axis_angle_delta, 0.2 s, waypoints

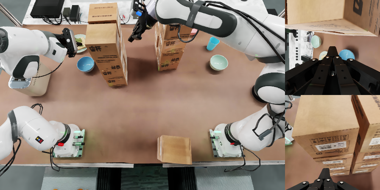R 436 83 440, -9 61 -79, 99 -2 -13, 0. L 409 350 437, 60 -24 -76, -80 -11 -60, 1. Camera -96 15 1025, 36 1 -93, 0 -100 -1

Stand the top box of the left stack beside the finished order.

right position: 0.8 1.1 0.2; rotation: 0.14 0.29 0.95 0.4
left position: 2.1 -0.7 1.0; rotation: 0.77 -0.33 -0.54 2.7; gripper: 0.0
